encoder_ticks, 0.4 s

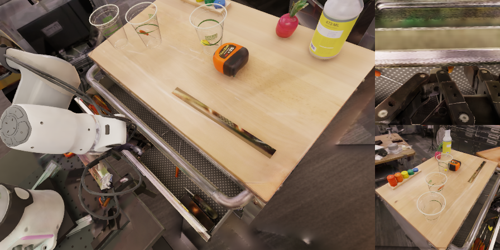R joints -76 -70 123 -166 146 127 -78, 330 -19 -104, 41 -1 -91, 0 100 -1, 28. Camera 320 -372 451, 20 46 -86, 71 -68 -20
1189,1253,3452,160,3705,3489,1161,28

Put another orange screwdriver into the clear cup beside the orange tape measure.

1180,1275,3448,163,3689,3507,1180,0
